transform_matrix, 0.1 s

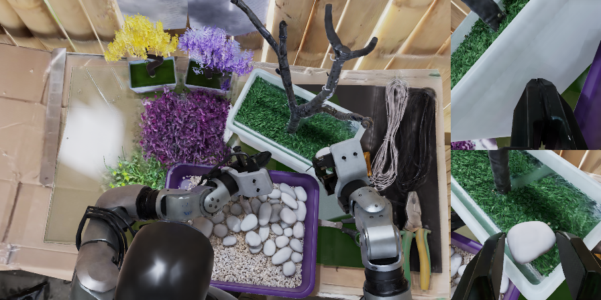R 333 -196 153, 67 42 -61, 52 -85 -2, 41. L 335 -85 75, 76 -56 -33, -63 -51 -59, 0. Camera 40 -68 1009, 29 7 -95, 23 -97 0
right matrix: 0.529 0.520 0.671 0.333 0.306 -0.854 0.420 -0.196 0.792 -0.016 -0.611 0.153; gripper: 0.041
left matrix: -0.161 -0.628 0.761 0.335 -0.653 -0.510 -0.559 -0.085 0.740 -0.587 -0.328 0.075; gripper: 0.000

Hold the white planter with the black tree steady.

right matrix: 0.526 0.490 0.695 0.343 0.287 -0.872 0.398 -0.200 0.800 -0.010 -0.599 0.157; gripper: 0.022
left matrix: -0.191 -0.621 0.760 0.337 -0.646 -0.504 -0.574 -0.090 0.739 -0.600 -0.305 0.085
